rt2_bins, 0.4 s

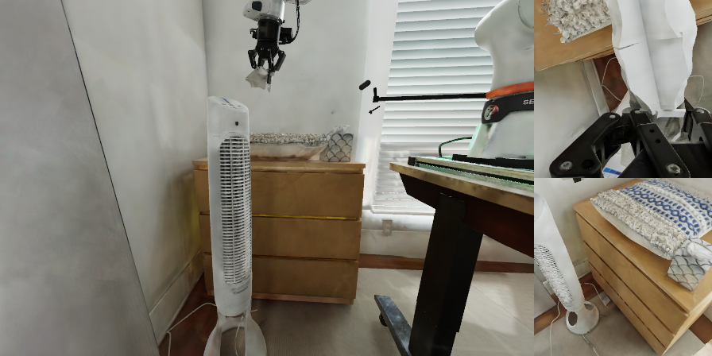R 642 -149 312, 15 -17 -97, -97 15 -18, 34. Camera 492 550 93, 19 -96 -20, -98 -20 0

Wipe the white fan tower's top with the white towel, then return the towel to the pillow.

0 138 165 133 118 119 128 255
